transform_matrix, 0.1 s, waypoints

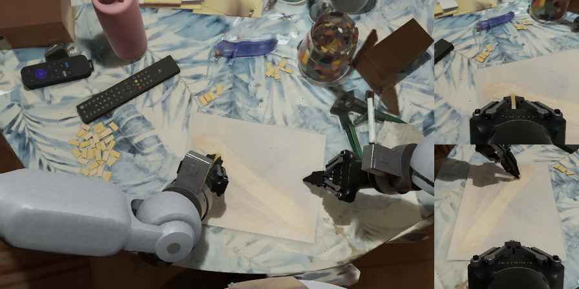R 282 -149 11, 16 56 -81, 96 -27 1, 0. L 346 18 16, 51 -31 -80, -52 -85 0, 9. Camera 98 47 1018, 26 -3 -96, -12 -99 0
right matrix: 0.220 0.962 0.164 0.282 0.784 -0.274 0.557 -0.149 0.581 0.006 -0.814 0.011; gripper: 0.000
left matrix: 0.684 -0.520 0.512 0.346 -0.418 -0.854 -0.310 0.018 0.598 -0.002 -0.801 0.016; gripper: 0.009

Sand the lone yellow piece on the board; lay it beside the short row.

right matrix: 0.226 0.961 0.161 0.281 0.786 -0.278 0.552 -0.150 0.575 0.002 -0.818 0.008
left matrix: 0.673 -0.520 0.525 0.371 -0.412 -0.854 -0.318 0.000 0.614 -0.002 -0.790 0.015; gripper: 0.000
